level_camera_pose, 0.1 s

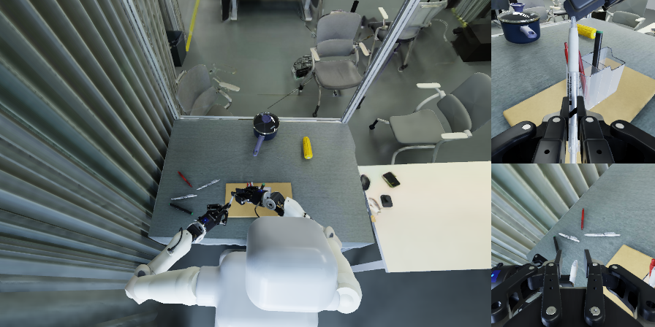R -63 1022 389, -81 46 36, 57 49 66, 33. L -106 1101 348, 66 32 68, 73 -4 -68, 10. Camera 1259, -1 88 47, 100 2 0
R484755347419546536557549566033 L474775337566532568573496432010

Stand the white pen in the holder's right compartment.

R484755347419546536557549566034 L475772338570526567569499428000
